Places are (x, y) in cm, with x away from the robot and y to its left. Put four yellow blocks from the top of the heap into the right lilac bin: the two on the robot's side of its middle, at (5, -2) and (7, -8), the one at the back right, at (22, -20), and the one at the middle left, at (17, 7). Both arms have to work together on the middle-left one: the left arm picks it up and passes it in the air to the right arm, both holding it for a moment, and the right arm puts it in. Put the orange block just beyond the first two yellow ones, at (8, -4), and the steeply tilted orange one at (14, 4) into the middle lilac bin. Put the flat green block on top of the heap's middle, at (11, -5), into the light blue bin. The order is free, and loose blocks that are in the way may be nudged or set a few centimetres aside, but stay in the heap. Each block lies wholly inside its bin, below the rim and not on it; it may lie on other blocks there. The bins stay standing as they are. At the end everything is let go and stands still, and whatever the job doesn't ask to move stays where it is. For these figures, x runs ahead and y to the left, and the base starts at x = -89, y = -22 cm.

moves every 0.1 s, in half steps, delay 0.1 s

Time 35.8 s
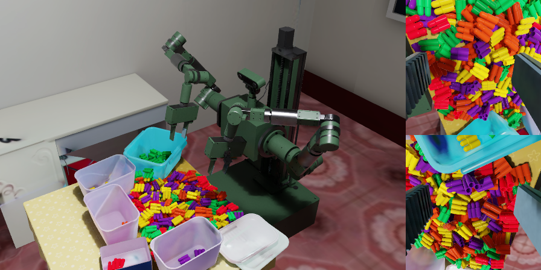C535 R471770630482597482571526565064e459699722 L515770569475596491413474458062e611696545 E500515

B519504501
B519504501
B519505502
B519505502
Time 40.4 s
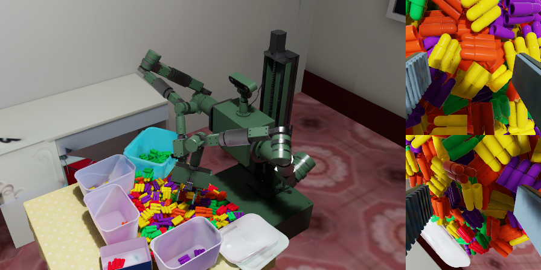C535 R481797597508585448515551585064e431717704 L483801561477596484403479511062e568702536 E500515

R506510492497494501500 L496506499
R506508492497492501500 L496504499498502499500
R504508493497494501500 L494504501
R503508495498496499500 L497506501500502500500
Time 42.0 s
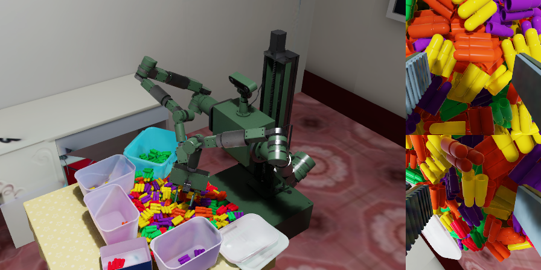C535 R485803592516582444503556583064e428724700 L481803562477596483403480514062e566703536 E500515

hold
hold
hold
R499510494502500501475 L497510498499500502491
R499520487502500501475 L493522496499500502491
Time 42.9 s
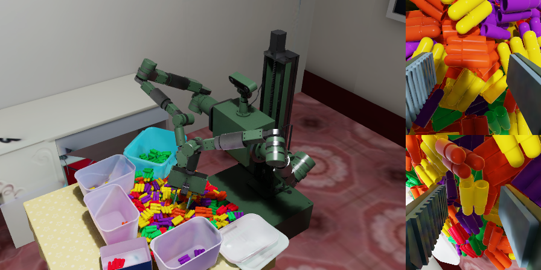C535 R485807589516582445503556583040e428726697 L478808561476595483404478515054e563705536 E500515

R503512492 L497514498
R502516489 L495518497
R502516489 L497518498
R502514489 L497516498
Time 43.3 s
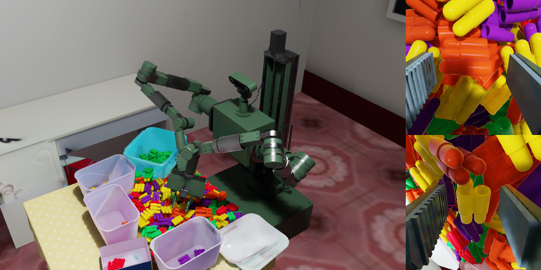C535 R485810587516582445503556583039e428728694 L477811560476595483404478515054e561706536 E500515

R503512492 L497512498
R503508495 L497510498
R502506497 L498508499
R499504497 L500506500
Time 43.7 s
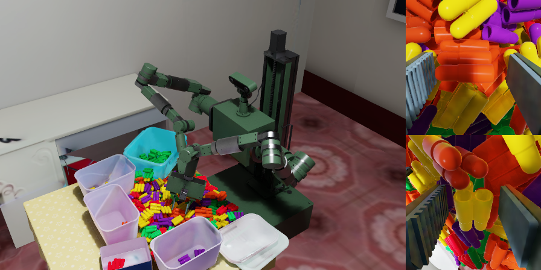C535 R486812586516582445503556583039e429729692 L477813560476595483404478515054e560707536 E500515

hold
hold
R500500500502498501475 L498500499499500502475
R500500500502498501475 L500500500499500502475
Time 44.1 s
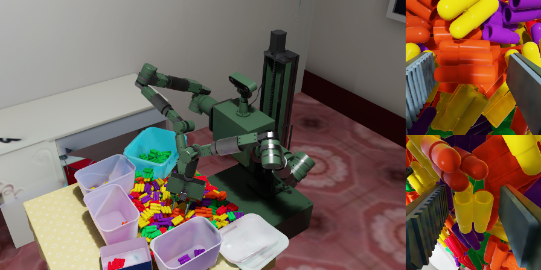C535 R485812586516582445502555583028e429729692 L477814560475595483404478515043e560707536 E500515

R500500500500500500487 L500498500500500500487
R500500500500500500487 L500500500500500500487
R501500498500500500487 L500500500500500500487
R498492506 L502488501
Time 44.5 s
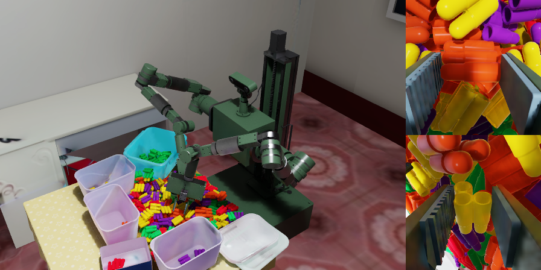C535 R485812586516582445503555583028e429729692 L477814560475595483404478515043e560707536 E500515

R497482512 L505476503
R499484509 L505478503
R497484508 L505478503
R496482509 L505476503
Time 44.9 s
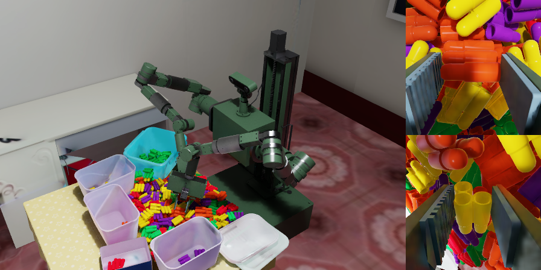C535 R485811588516582446503555584028e428728694 L479811560477596483403479515043e561706536 E500515

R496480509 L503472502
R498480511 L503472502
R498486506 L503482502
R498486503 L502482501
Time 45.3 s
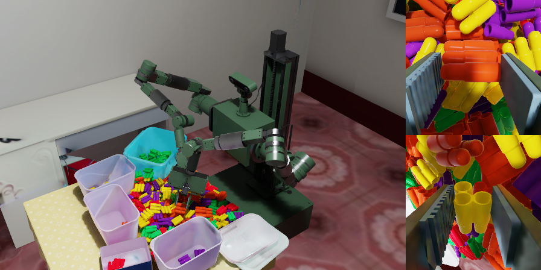C535 R485807590516582446503555584028e428726696 L479806561477596483403479515043e564704536 E500515

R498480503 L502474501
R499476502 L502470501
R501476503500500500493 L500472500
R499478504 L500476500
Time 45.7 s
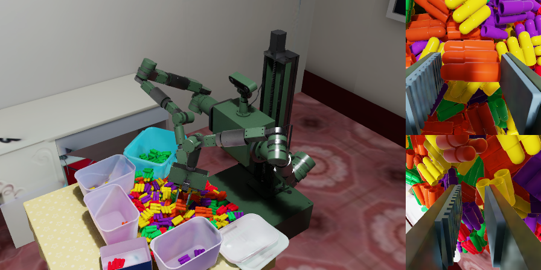C535 R485803591516582446503554584017e428725698 L480801561477596483403479515043e566703537 E500515

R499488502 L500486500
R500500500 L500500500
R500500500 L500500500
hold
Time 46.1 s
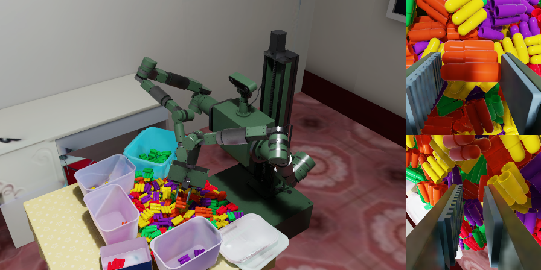C535 R485801591516582446503555584016e429724698 L480799561477596483403479515043e566703537 E500515

hold
R503502499509494504500 L489494498500504500490
R504504501518486510500 L479490495499506502490
R504502501516486508500 L479490495499506502490
R504502501513490506500 L479490495498506499490
R504502501511492505500 L476488496498506499490
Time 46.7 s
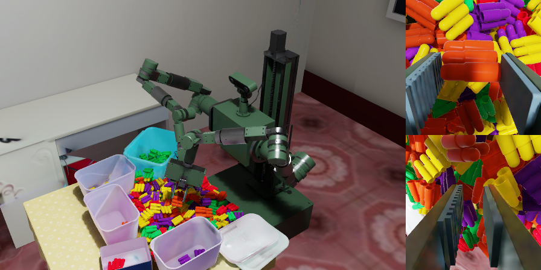C535 R484801591514589457491545589016e431725693 L475796560475595483404478519043e565703537 E500515

R504502501511492505500 L476488496499508502490
R503502499513492506500 L477490494499508502490
R503502499509492504500 L482492495
R504502501509492504500 L481492497500504500490
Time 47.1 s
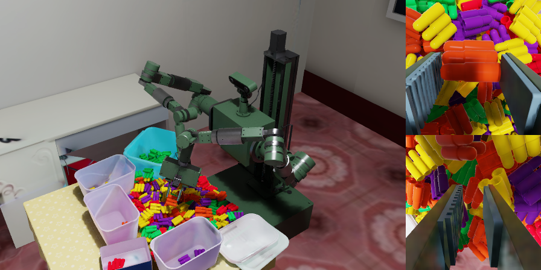C535 R485801591513593465484537591016e434726688 L470794559473595483406478524043e563705536 E500515

R502502501511492505500 L477490494500508500490
R504502501511492505500 L477490494499508502490
R504502501511492505500 L476490496499506502490
R504502501510492507500 L479490495
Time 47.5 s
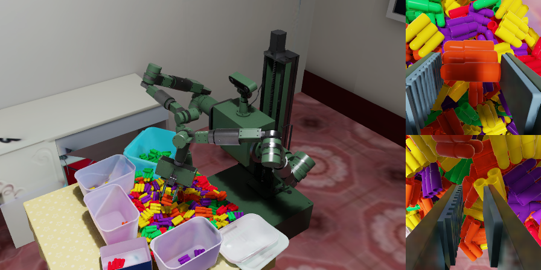C535 R485802591511596473477528593016e438726684 L465791558472595484407477530043e560706536 E500515

R503502499510492507500 L479490495498506499490
R503502499511492505500 L476490496498508499490
R503502499511492505500 L475492495499506502490
R504502501511492505500 L476492493499506502490
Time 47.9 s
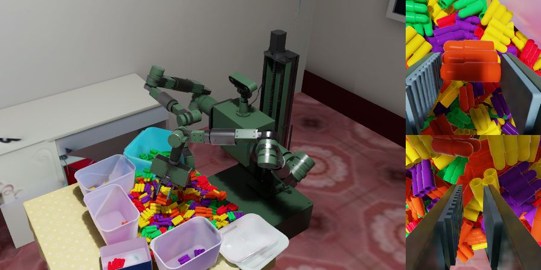C535 R485802591508598482470520593016e442727679 L460789556471594484409477534043e557708537 E500515

R504502501509492504500 L479492495500506500490
R503502499509492504540 L479492495500506500490
R502502501511492505540 L476492496497506501490
R503502502513492506530 L475492495497508501490
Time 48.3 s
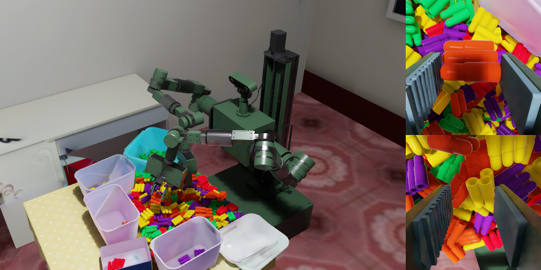C535 R486803591505599490463511592052e447728674 L455787555469594485411477538043e554709537 E500515

R504502501512490508511 L475492495500508500490
R504502501508492506500 L479494495500506500490
R504502501509494504500 L479494495499506502490
R503502499511492505500 L476494496499506502490
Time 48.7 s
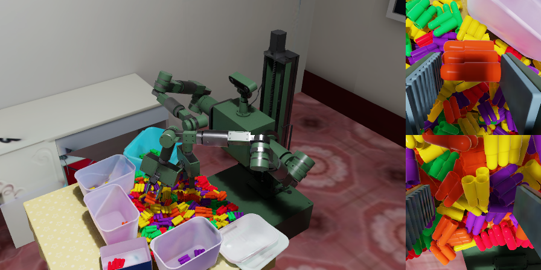C535 R486803591501600498458502591062e452730669 L450786554468594486413477544043e551711537 E500515

R503502499511490505500e524520472 L475494495500508500490
R504502501511490505500e524520472 L475494495498508499490
R504502501511492505500 L478494497497506501490
R503500499505496503500 L478494497499506502490
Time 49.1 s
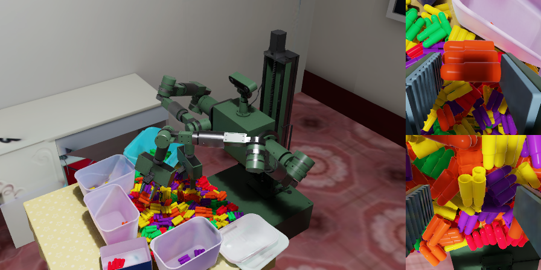C535 R487803592497600507451493587062e457732665 L444784553467593486416477549043e547714538 E500515

L475496495500508500490
L473496494500508500490
L475496495499508502490
L479496495499508502490
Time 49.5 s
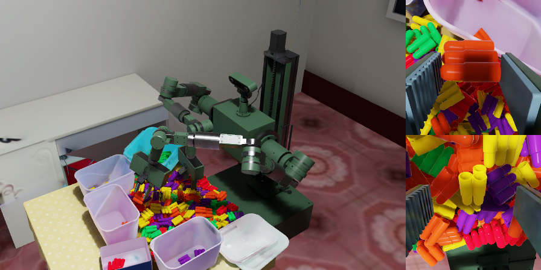C535 R487804591496600507451492587062e459733663 L439783552465593488419477554043e544716539 E500515

Re492512497 L477498494498508499490
Re491514496 L475498495498508499490
L473498496499508502490
L475498495499508502490
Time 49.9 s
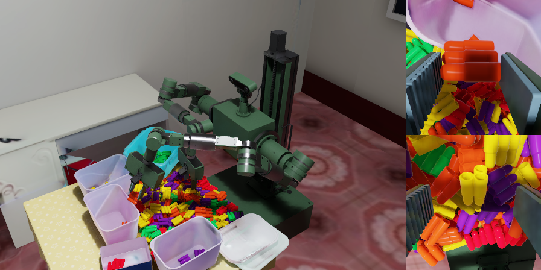C535 R487804591496600507450492586062e458734663 L433783550464593489423477559043e540719540 E500515

L478498497500506500490
L476500496500506500490
L475500495497508501490
L475500495497510501490
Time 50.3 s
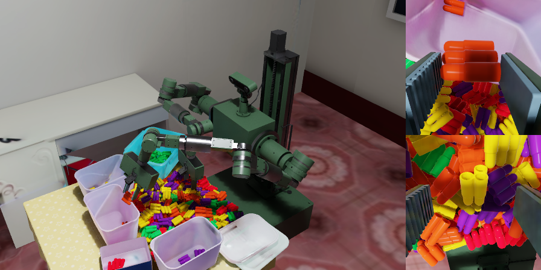C535 R487804591496600507450492586062e458735663 L428782549463592490426478564043e536723541 E500515

L476500496499508502490
L479502495500506500490
Re492512497 L487500498
Re492512497 L488500499500504500490
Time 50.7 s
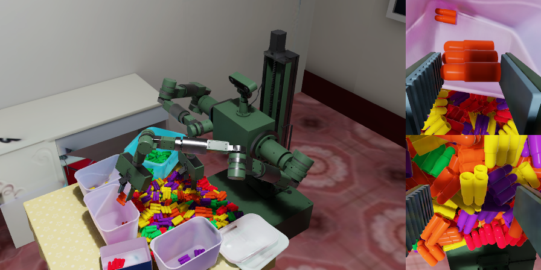C535 R487804591496600507451492587062e458735663 L423782548463592491430478567043e532726543 E500515

L485500497499506502490
L485502497499506502490
L487502498
L487502498500504500490
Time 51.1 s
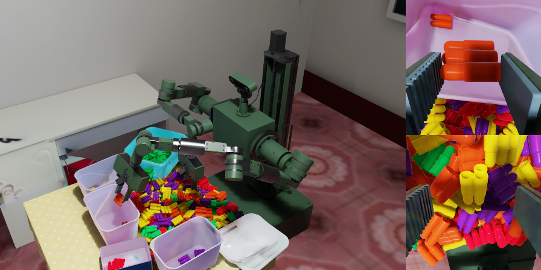C535 R487804591496600507450492586062e457736662 L420782548461592492432477570043e530728544 E500515

L488502499498506499490
L491502499
L491502499500504500490
L491500499
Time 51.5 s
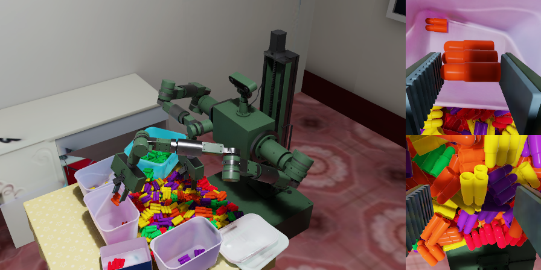C535 R487804591496600507450492586062e457736662 L418782547461592493435478573043e528730545 E500515

L494500498
Re495510497 L494502498500502500490
Re493512496 L491502499
L491500499499504502490
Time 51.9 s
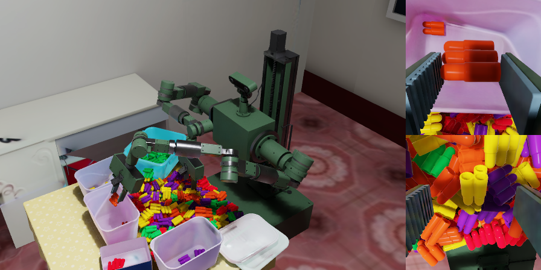C535 R487804591496600507450492586062e456737662 L416782547461592494436477574043e526732546 E500515

L493502500
L492502497
L491502499500502500490
L491502499500504500490
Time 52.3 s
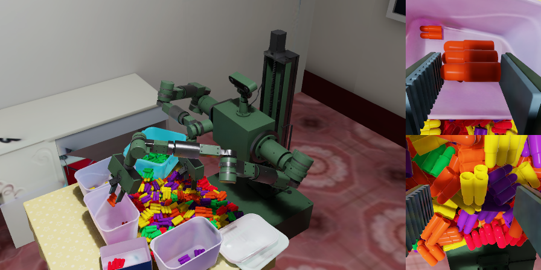C535 R487804591496600507450492586062e456738662 L414783547460591494438477575043e525733547 E500515

L494500498
hold
hold
hold
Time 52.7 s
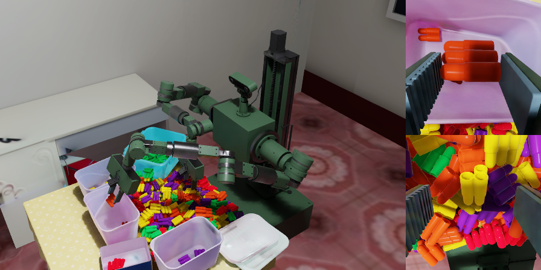C535 R487804591496600507450492586062e456738662 L414783547460591495439477576043e524735547 E500515

hold
R499512502502502501475
R499524502503502502475
R499518502502500501490
R499518502
